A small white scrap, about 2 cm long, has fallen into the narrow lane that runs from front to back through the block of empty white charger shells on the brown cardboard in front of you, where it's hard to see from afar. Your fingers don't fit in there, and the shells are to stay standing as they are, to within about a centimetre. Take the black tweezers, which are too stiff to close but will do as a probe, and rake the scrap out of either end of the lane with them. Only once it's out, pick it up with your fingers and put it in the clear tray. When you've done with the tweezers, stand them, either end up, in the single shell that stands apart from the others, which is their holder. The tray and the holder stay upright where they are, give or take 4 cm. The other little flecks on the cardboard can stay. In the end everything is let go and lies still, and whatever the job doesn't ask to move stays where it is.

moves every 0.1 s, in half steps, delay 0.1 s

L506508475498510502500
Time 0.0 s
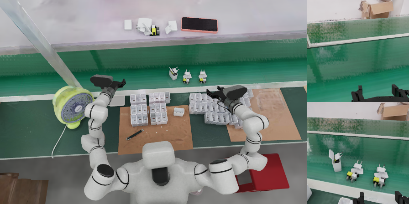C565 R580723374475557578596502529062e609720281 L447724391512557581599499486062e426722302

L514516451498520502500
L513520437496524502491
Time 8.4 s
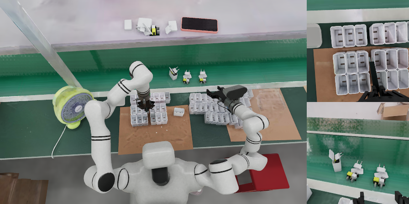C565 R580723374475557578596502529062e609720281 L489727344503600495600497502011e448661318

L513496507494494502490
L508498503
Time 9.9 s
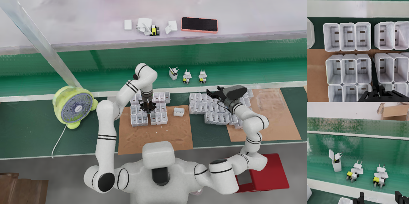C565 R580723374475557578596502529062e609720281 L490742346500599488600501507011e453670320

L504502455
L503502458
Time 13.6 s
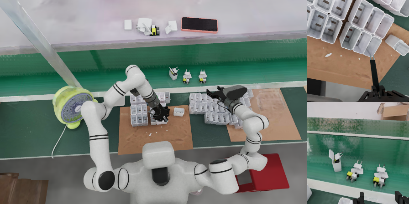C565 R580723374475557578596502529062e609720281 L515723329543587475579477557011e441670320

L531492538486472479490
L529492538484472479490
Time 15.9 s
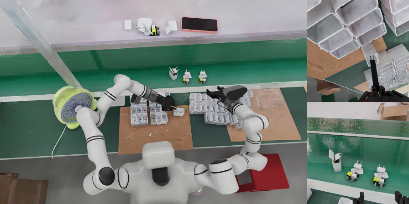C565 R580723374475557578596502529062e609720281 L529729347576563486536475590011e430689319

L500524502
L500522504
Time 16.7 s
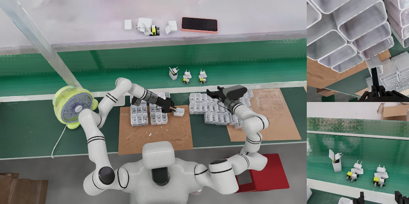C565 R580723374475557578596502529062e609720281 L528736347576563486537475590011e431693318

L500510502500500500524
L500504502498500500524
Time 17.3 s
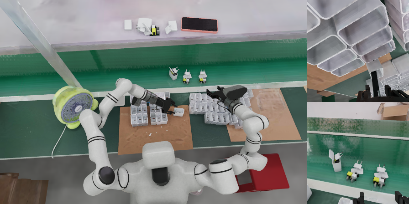C565 R580723374475557578596502529062e609720281 L528737348577563486537475590034e431693318

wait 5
L486482519504508502500
L471466541508516505500
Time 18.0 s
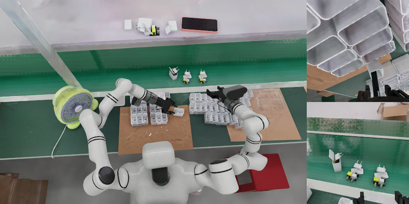C565 R580723374475557578596502529062e609720281 L527737348576563485538475589034e432692319

L468464531511522507500
L472474506513528509500
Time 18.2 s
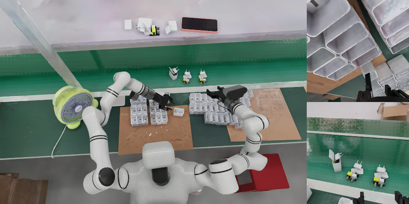C565 R580723374475557578596502529062e609720281 L524734353573566483545472585034e437687320

L477490484515530511500
L478500472515530511500
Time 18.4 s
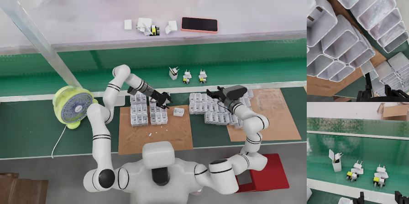C565 R580723374475557578596502529062e609720281 L520732353569569479555469578034e443682321

L475510464517530511500
L475512462517530511500
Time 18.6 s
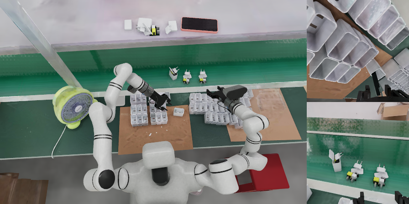C565 R580723374475557578596502529062e609720281 L518733348562574475567466567034e444680321

L474516458517532511500
L474518458517532513500
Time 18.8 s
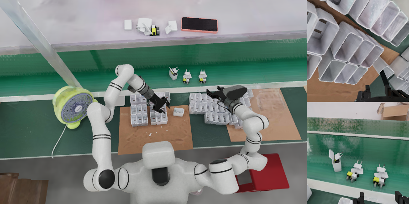C565 R580723374475557578596502529062e609720281 L515735344556578473575465556034e442680321

L474518458517532511496
L473518460517532511500
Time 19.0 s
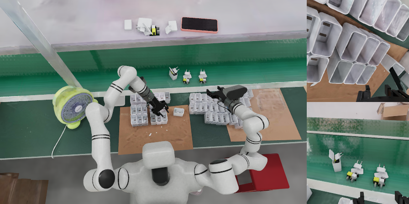C565 R580723374475557578596502529062e609720281 L513737340550582472582465545033e441680321

L471518462517530511500
L473516464517532511500
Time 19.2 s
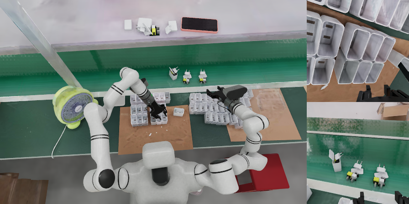C565 R580723374475557578596502529062e609720281 L510739337545585472587466536031e440680321

L471516466517532511500
L473516468517532511500
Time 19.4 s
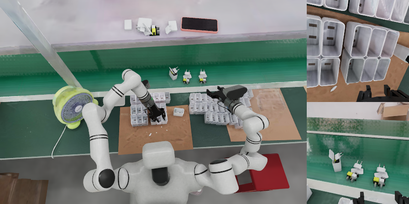C565 R580723374475557578596502529062e609720281 L507741332537589473593468520031e438679321

L473516470519532510500
L474514472517532511500e496506500
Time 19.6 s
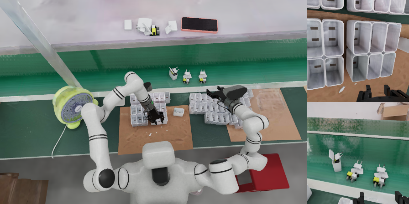C565 R580723374475557578596502529062e609720281 L505742330532591474595470510031e437679321

L474512474517532511500e500506500
L474514472517532511500
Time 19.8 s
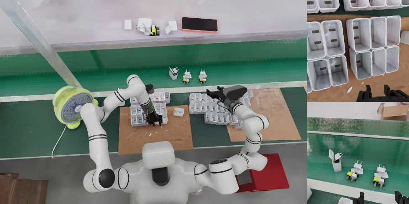C565 R580723374475557578596502529062e609720281 L502744327525594477596473498031e437679321

L476512474517532511495
L474512480517532513495
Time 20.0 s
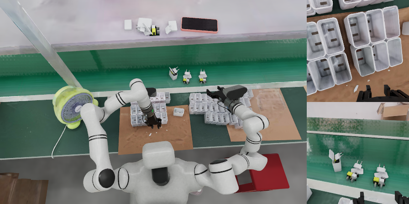C565 R580723374475557578596502529062e609720281 L499746324518597481596479482029e437679321

L478510482519532510500
L478510482519532510500
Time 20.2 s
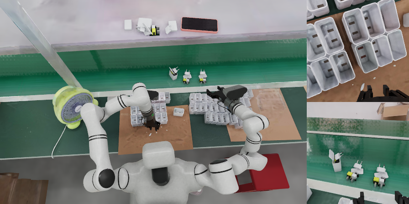C565 R580723374475557578596502529062e609720281 L497747322513598485595483473027e437678321

L481512486517532511500
L483512487515528511500
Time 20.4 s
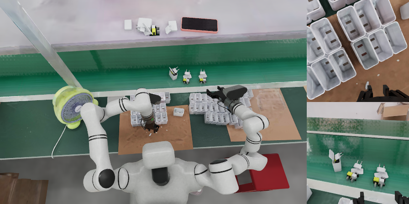C565 R580723374475557578596502529062e609720281 L494748320507599491590490458026e438677321

L489508491511520507500
L496510494506514503500
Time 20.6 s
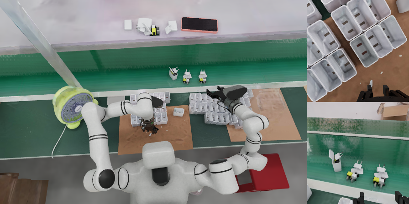C565 R580723374475557578596502529062e609720281 L493749319504600495587494451026e438677321

L496512498506510503500
L498514496504510504500
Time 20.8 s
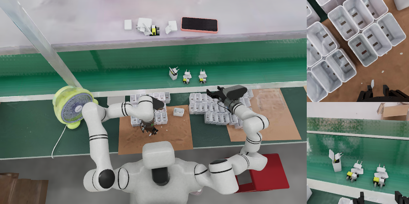C565 R580723374475557578596502529062e609720281 L492750319503600497586496449026e439677321

L498514496504510504500
L500514496506510503500
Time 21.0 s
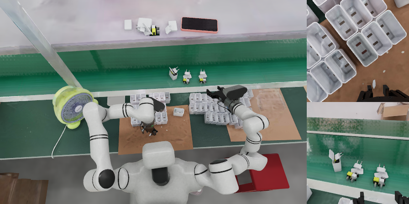C565 R580723374475557578596502529062e609720281 L492752319501600498584498446026e439678321

L500510496504508502500
L502502498
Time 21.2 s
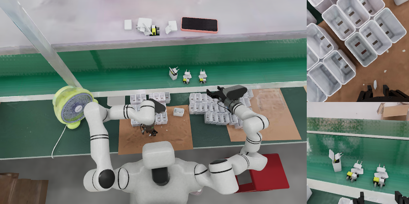C565 R580723374475557578596502529062e609720281 L492753319500600500582500443026e440678321

L500500500
hold
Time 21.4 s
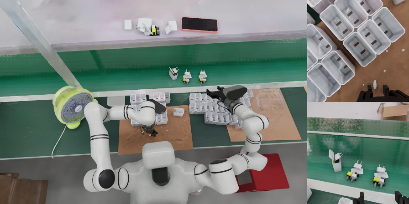C565 R580723374475557578596502529062e609720281 L492753319500600500582500442026e440678321

hold
L500512500500500500490
L502522500500500500490
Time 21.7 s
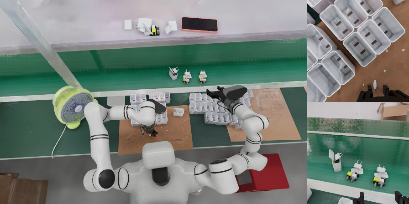C565 R580723374475557578596502529062e609720281 L492754319500600501582501442023e440679321

L502524496500500500494
L502518496
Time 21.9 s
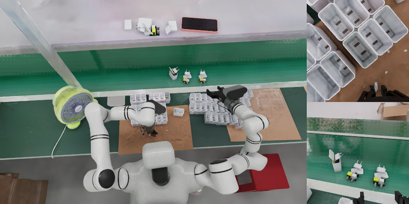C565 R580723374475557578596502529062e609720281 L492756319500600501582501442017e440680321

L500510498
L500510500
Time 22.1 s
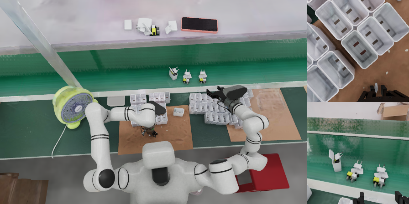C565 R580723374475557578596502529062e609720281 L492758319500600501582501442017e440681321

L500514500
L500516498
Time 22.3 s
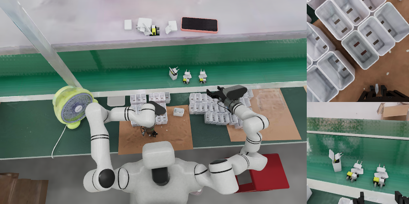C565 R580723374475557578596502529062e609720281 L492759319500600501582501442017e440681321

L502512498498500500493
L502508498498500500493
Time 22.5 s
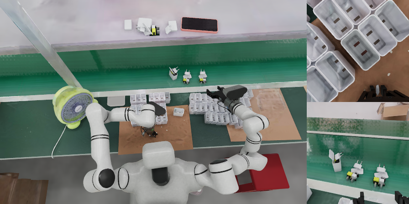C565 R580723374475557578596502529062e609720281 L492760319500600501582500442014e440682321

L500506500500500500486
L500504498500500500490
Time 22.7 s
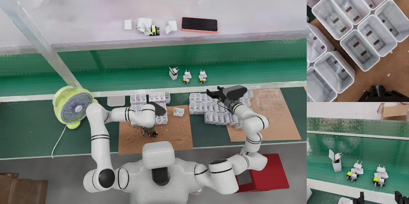C565 R580723374475557578596502529062e609720281 L492761319500600501582501442005e440683321

hold
hold
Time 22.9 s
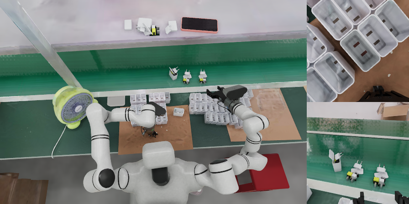C565 R580723374475557578596502529062e609720281 L492761319500600501582501442005e440682321

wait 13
L494468499
L490434499
L457426514504496500496
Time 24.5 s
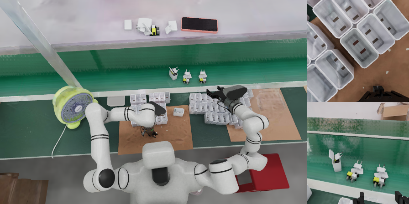C565 R580723374475557578596502529062e609720281 L491755318500600500581500442005e438679321

L423434520504494500496
L411460521502492500496
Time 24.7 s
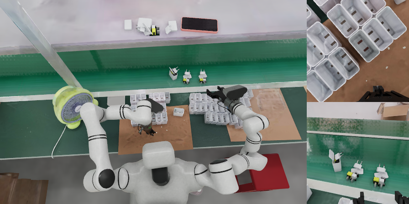C565 R580723374475557578596502529062e609720281 L487749319501600501582500443005e435676320

L419482519502492500496
L423492514502494500496
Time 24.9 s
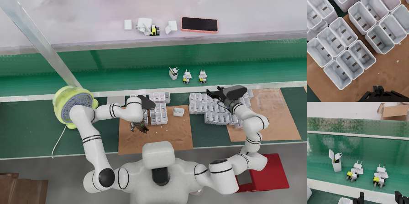C565 R580723374475557578596502529062e609720281 L478746321501600502583500444005e427675317

L449494510
L449494518502494500496
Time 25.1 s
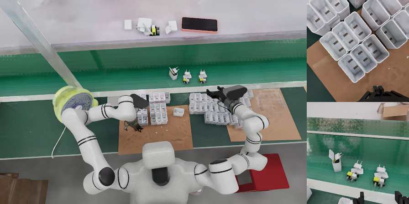C565 R580723374475557578596502529062e609720281 L471745323501600503584500446005e419674314

L444494529
L433494534502492500496
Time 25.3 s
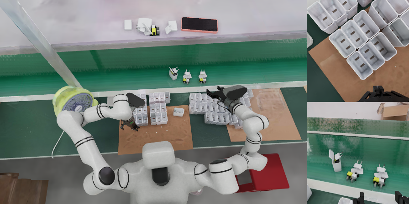C565 R580723374475557578596502529062e609720281 L467744325502600503584500445005e416674312

L456496522500492500496
L465498533500494500496
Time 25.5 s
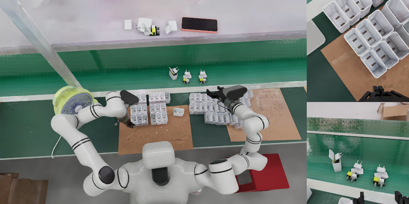C565 R580723374475557578596502529062e609720281 L460744328502600504585500448005e412675310

L466498553502496500496
L461498563502492500496
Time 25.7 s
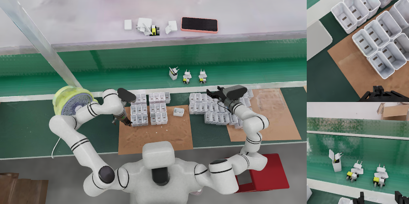C565 R580723374475557578596502529062e609720281 L457744334502600504585501448005e410675309

L475498538
L477500540500494500496
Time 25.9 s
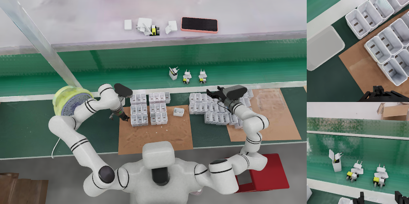C565 R580723374475557578596502529062e609720281 L454743339502600505586501450005e410675309

L475500556502496500496
L471498567502494498496
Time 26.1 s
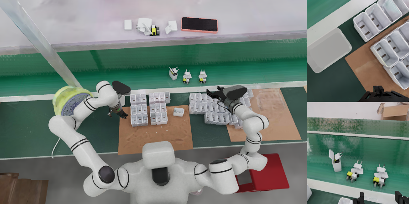C565 R580723374475557578596502529062e609720281 L452744342502600505586501450005e410675309

L484498544
L484500544500494498496
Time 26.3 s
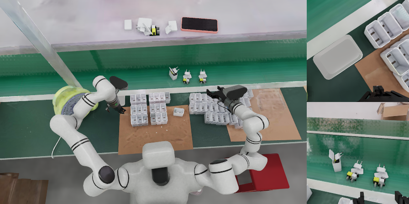C565 R580723374475557578596502529062e609720281 L449743350503600506587500452005e412675310

L479502556502496500496
L473502566502494500496
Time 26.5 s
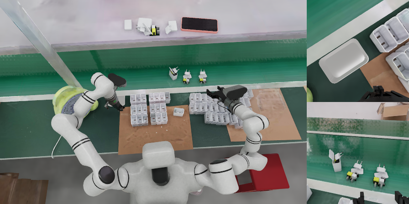C565 R580723374475557578596502529062e609720281 L446744355502600506588501452005e413675311

L488500543
L489514541502494498496
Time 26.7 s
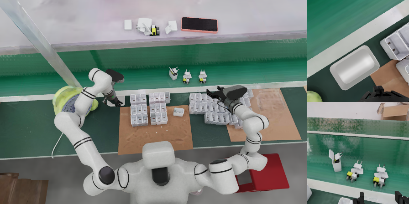C565 R580723374475557578596502529062e609720281 L444744360503600506589501454005e416675312

L484526549
L478528550502496498496
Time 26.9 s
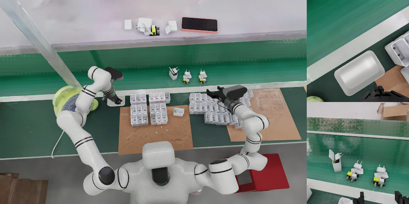C565 R580723374475557578596502529062e609720281 L442747365503600507589501454005e418675314

L489520535
L496524518500496500496
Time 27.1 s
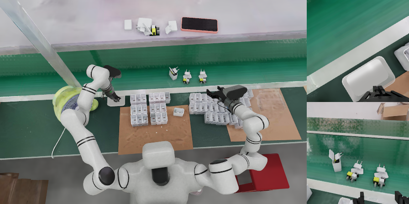C565 R580723374475557578596502529062e609720281 L440748369504600508589500454005e420676315

L501528510
L500528506
